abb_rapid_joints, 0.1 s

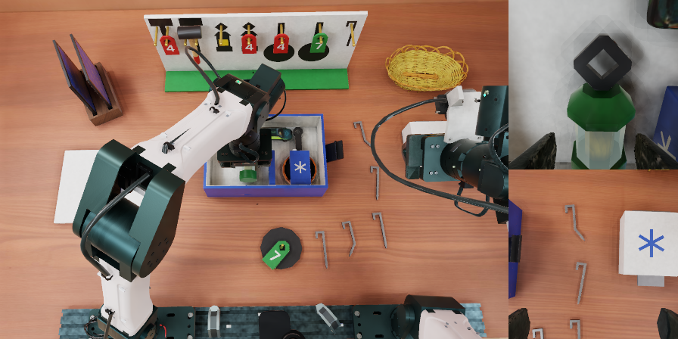R joints -3 65 62 -56 -2 -4, 279 -259 216, 50 2 -87, 3 -100 0, 81. L joints -32 119 86 -60 2 -32, 318 49 57, -5 -1 -100, 1 -100 1, 51. Camera 56 26 795, 32 1 -95, -1 -100 -1
T_ROB_R: MoveAbsJ [-3.1,65.3,61.5,-56.3,-2.3,-4.5], vmax, fine, tool0;
T_ROB_R: g_MoveTo 80.7;
T_ROB_L: MoveAbsJ [-32.2,118.6,86.4,-60.3,1.8,-31.7], vmax, fine, tool0;
T_ROB_L: g_MoveTo 50.9;

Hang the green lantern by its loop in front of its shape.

T_ROB_R: g_MoveTo 80.3;
T_ROB_L: MoveAbsJ [-32.2,120.4,87.2,-60.2,1.9,-31.2], vmax, fine, tool0;
T_ROB_L: g_MoveTo 51.2;
